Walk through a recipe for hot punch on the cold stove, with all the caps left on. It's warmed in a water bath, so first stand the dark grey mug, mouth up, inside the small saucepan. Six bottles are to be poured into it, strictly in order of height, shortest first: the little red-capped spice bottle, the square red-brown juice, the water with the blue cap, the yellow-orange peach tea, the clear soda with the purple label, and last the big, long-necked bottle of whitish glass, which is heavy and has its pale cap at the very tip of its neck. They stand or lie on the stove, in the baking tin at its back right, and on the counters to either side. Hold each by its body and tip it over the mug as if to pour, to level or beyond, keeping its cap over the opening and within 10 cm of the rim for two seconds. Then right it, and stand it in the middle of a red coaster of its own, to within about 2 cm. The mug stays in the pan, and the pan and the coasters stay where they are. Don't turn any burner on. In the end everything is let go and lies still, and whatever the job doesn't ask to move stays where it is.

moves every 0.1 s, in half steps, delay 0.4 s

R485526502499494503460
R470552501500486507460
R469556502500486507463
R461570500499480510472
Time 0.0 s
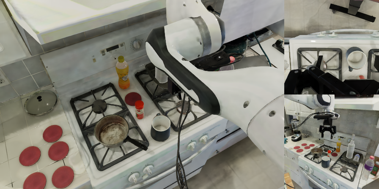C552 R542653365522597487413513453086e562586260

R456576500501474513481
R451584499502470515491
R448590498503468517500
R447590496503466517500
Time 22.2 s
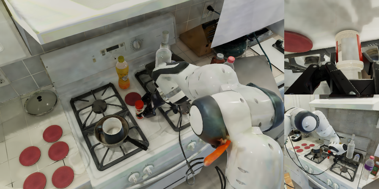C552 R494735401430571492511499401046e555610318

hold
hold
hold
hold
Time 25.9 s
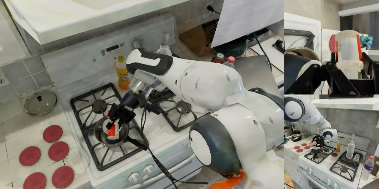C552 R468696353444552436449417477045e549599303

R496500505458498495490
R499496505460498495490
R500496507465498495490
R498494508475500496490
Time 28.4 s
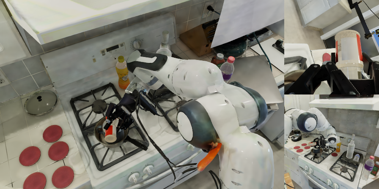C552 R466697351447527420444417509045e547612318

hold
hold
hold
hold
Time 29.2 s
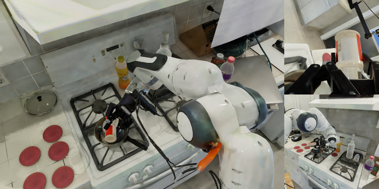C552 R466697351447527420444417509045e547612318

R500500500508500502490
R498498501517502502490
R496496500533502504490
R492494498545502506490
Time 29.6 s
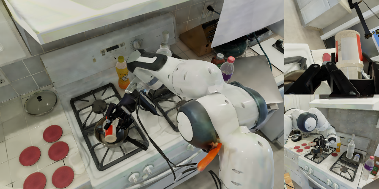C552 R466697351447527420444417508045e547611318

R487494494554502505490
R484496488559500505490
R479502487561500501490
R475510485563498500490
R466518485563496498490
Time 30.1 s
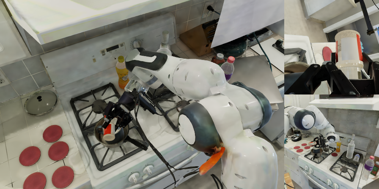C552 R464696353445536425446416499045e547608314

R459522485562496496490
R448528486563494493490
R442530488563494493490
R434534490562494492490
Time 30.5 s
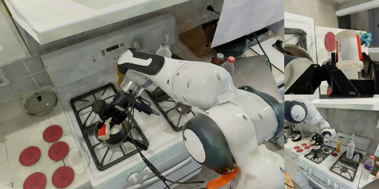C552 R459695354443555439447419477045e547600303

R429536493559494491490
R425538495557494490490
R421538500554496489490
R419538501551498489490
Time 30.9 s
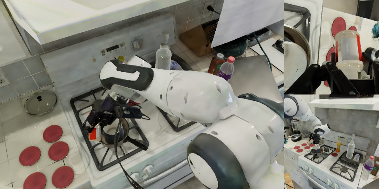C552 R449698353444571458444430455045e545595293

R413538502549500488490
R407542503545500490490
R404546505544502493490
R400550507544502495490
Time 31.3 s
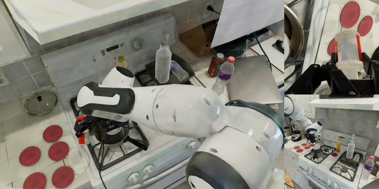C552 R437703352447582479442447438045e542594288

R398552508543502498490
R399554510546502503490
R398554511547500510490
R402558511549498513490
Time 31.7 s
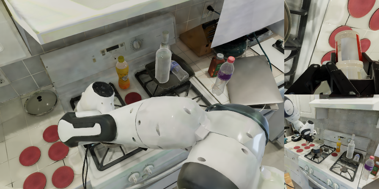C552 R425707351451587500439466429045e536596287

R412560507546494512490
R428554507538494510490
R442552508529494506490
R455548510522494506490
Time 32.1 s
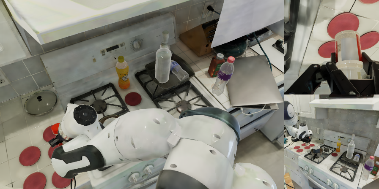C552 R412712352450584522437482424045e525601287

R465544511516494504490
R470540508513494502490
R474534506510494501490
R473530502507494500490
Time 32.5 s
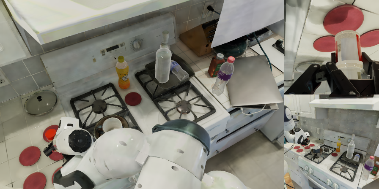C552 R405719352445576535438492422045e513607283

R476530498505494501490
R477530497504494500490
R480532498
R479532496
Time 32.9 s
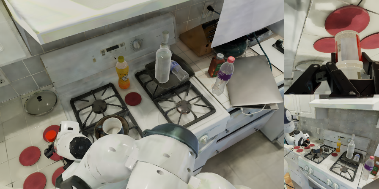C552 R403723353444573539439495421045e509611283

R479526496
R479522496
R479518496
R479516496
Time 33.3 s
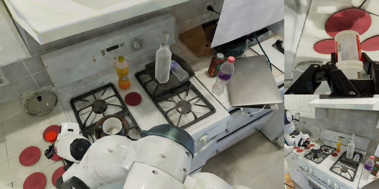C552 R403726353444573540439496421045e507613283

R479516496
R482516497
R486512496
R492508498
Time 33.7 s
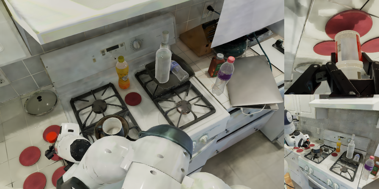C552 R403727353444573540439496421045e506614283

R496502498
hold
R503496501
R504496500
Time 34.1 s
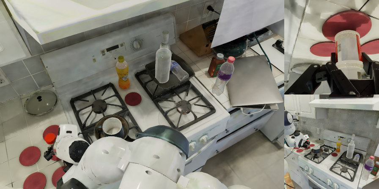C552 R401729353444573539441497420045e505616284

R505496501
R504496500
R504496500
R503496498
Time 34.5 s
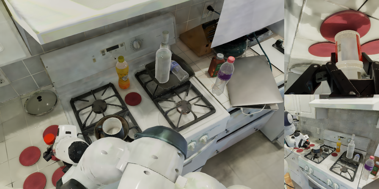C552 R400729353443572539441497420045e504616284

R503496498
R503496498
R503496498
R503498498
R505500497
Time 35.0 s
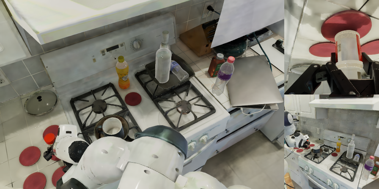C552 R400729353443572539441497420045e504616284

R505502497
R505502497
R505502497
R503500498
hold
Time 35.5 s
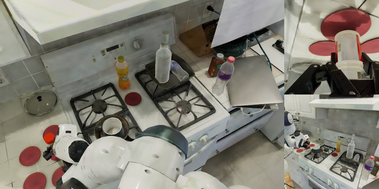C552 R400728353443572539441497420045e505616284

hold
hold
hold
hold
R500494500503500505490
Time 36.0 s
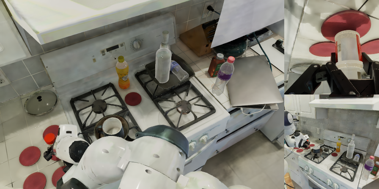C552 R401728353443572539441497420045e505616284

R500486500508500509490
R500486500512500516490
R502490499517500520490
R502504499514500515490
R501518502509500511490
R496522505506500506490
R492518507504502507490
R492512510503502505490
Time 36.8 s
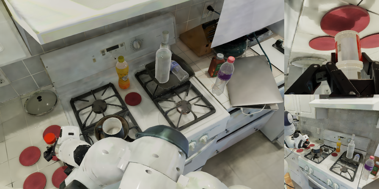C552 R401726352439567542441497419045e505616284

R492508510503502505490
R490508511
R490508511
R492508510
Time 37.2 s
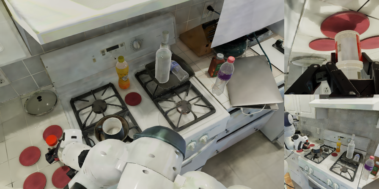C552 R402727351437564543441498419045e504617284

R491508508
R492504507
R493500504
R497498502
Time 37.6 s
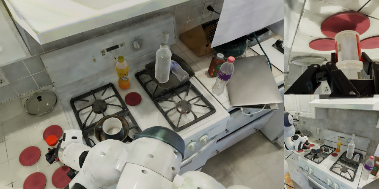C552 R402728352437564544441498419045e503618285

R498496501
hold
hold
R504500500
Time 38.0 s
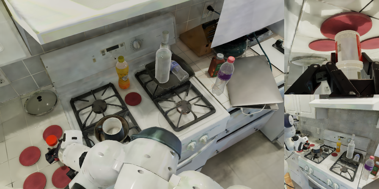C552 R401729353436562545441497419045e502620285

R504500500
R504500500
R504500500
R504500500
R503500498
R503500498
R503500498
R503500498
R502500496
R502500496
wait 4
R499506498
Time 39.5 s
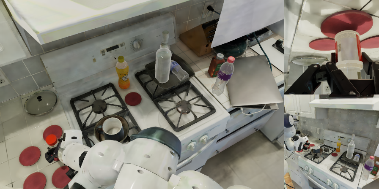C552 R401729353436562545441497420045e502620285

R497512499
R497516502
R497520502
R495520503
R495520503
R494518506
R494514506
R492512507
R492510507
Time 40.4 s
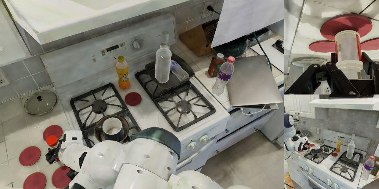C552 R401730352436563545441497419045e502620285

R492510507501500502529
R492508507501500502529
R491504508501500502529
R492504507501500502522
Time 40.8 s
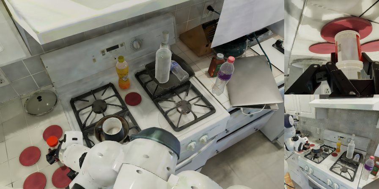C552 R401731352437563544441497419045e501620285

R494502506501500502513
R497502502501500502505
hold
hold
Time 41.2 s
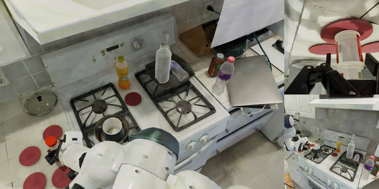C552 R401732353437563545441497419064e501621286

hold
hold
hold
hold
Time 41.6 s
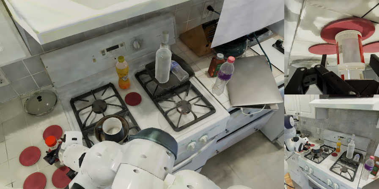C552 R400732353436562545441497420074e500622286

hold
R525476483
R548454467
R571438459496504498500
R588426453493508495500
R597426471488512491500
R603430491485514490500
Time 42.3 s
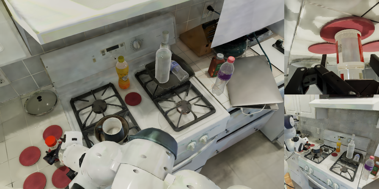C552 R400731353436562545441497419074e501621286

R607440509483514487500
R611448523483514487500
R610454531483514487500
R607456533482514489500
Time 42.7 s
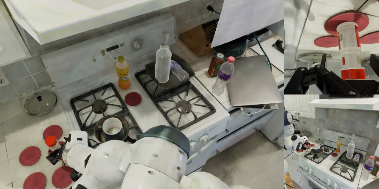C552 R408723350437562547437494422074e507613283

R605458534483512491500
R602458533483512491500
R600460532483510491500
R596460530483510491500
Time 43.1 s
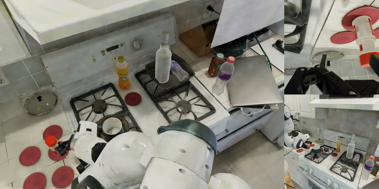C552 R420715356443567547431492428074e517604282

R596460530486510492500
R593460529486510492500
R593462529486508492500
R594464531486508492500
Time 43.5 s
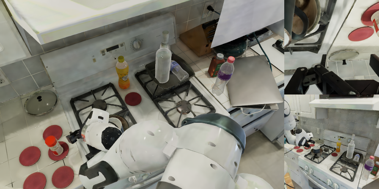C552 R433710364448571547425489434074e527598282

R596464534486508492500
R595466532486508492500
R592466530486508492500
R589468529486508492500
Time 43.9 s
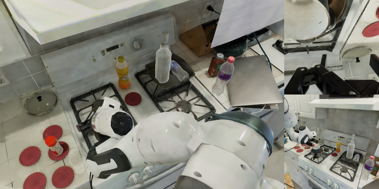C552 R446703373453575547420486442074e537593281

R590470531488510491500
R590470535488510491500
R590470540489514493500
R589472541487516494500
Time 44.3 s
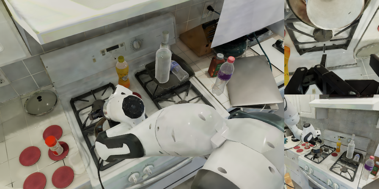C552 R458699381458578546416485448074e545591280

R587472542487518494500
R585474543487518494500
R586476545487520494500
R587478546487522494500
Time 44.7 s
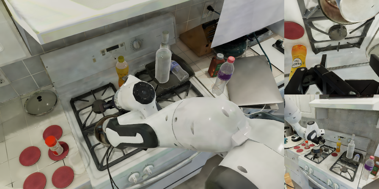C552 R469695387463581545413486453074e550589279

R587480546487522494500
R587482546489522493500
R588484548489524493500
R588486548489524493500
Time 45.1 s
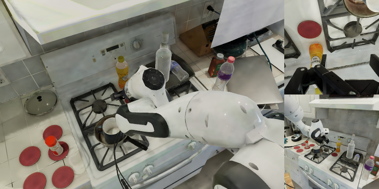C552 R481692395468584545409486461074e553589278

R588490548490526492500
R589494553490528492500
R589498553489528490500
R589504557491530489500
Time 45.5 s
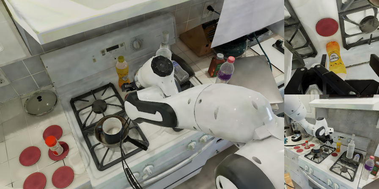C552 R493689403475586544405487472074e555589279

R588508560491530489500
R588510560493532488500
R588512560493532488500
R589514561493534488500
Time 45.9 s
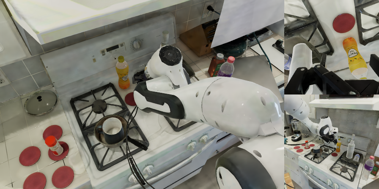C552 R505687410482588544402488484074e556589281

R589514561496534489500
R589514561496534489500
R591516560497534488500
R591518560497536488500
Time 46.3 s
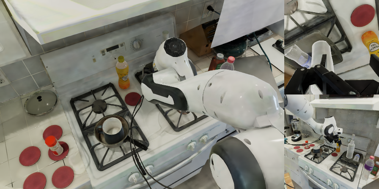C552 R518688418492589544400492498074e555590285

R591518560499536487500
R592520562499536487500
R591520560499536487500
R592520562501538486500
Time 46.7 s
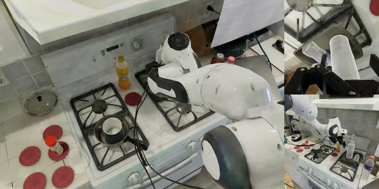C552 R530690426501590544401495513074e553592290

R592522562503538485500
R591522560503538485500
R591522560503538485500
R594522561504538484500
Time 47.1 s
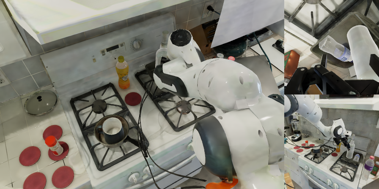C552 R542692434512589544404498529074e550595297

R592520562504538484500
R592520562506538483500
R592520562509538483500
R592520562509538483500
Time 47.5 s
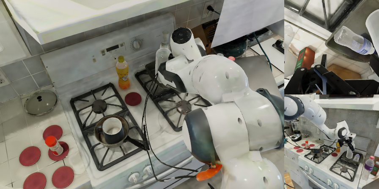C552 R554696442523588543411501545074e547600304

R592522562511538482500
R592522562510540481500
R590522563512540481500
R587522562512538481500
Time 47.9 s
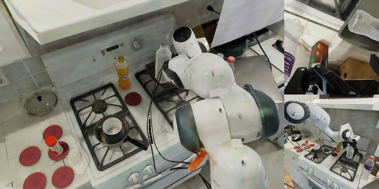C552 R566700450534585541420503559074e544607312

R581520559512536481500
R571516554512532481500
R557510546510528485500
R545506538509524488500
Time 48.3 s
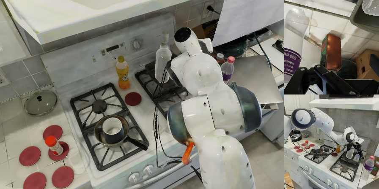C552 R579704458545581538432504573074e542616321

R537502532507520489500
R531500526508518490500
R524498521507516492500
R519498517505514493500
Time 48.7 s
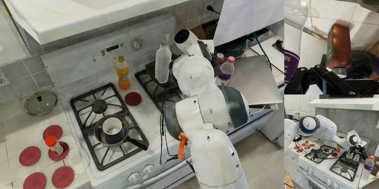C552 R589708464555576535443504582074e541626328

R517498513505514493500
R516498512505514493500
R516498512506514494500
R515498510504512495500
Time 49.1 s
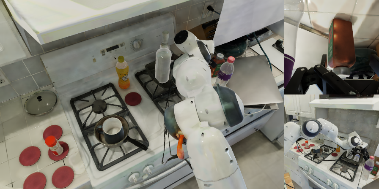C552 R594710467560573534448503585074e542632331

R510496508502510496500
R507492505502508496500
R504490502501506497500
R500490500501506497500
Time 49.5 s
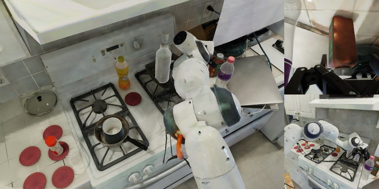C552 R596711469562571533452502588074e542635333

R500490500501506497500
R500490500501506497500
R500492500
R499494498
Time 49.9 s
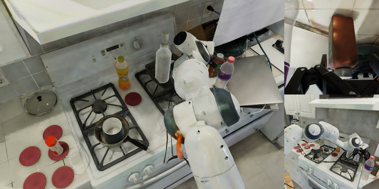C552 R597712470563570532453501588074e542637334

hold
hold
hold
hold
